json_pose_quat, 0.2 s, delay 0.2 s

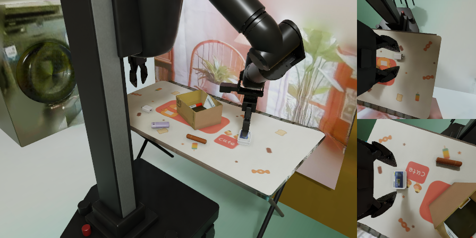R 290 -301 45, 0 1 -100, 92 40 0, 88. L 210 284 136, 2 2 -100, 99 13 2, 52. Camera -644 -723 672, 66 57 -50, 65 -76 0
{"right": {"position": [0.290, -0.301, 0.045], "rotation": [0.004, -0.550, -0.835, -0.001], "gripper": 0.088}, "left": {"position": [0.210, 0.284, 0.136], "rotation": [0.002, -0.660, -0.751, -0.014], "gripper": 0.052}}

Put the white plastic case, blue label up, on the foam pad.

{"right": {"position": [0.292, -0.301, 0.035], "rotation": [0.002, -0.549, -0.836, -0.001]}, "left": {"position": [0.205, 0.292, 0.127], "rotation": [0.003, -0.679, -0.734, 0.000]}}
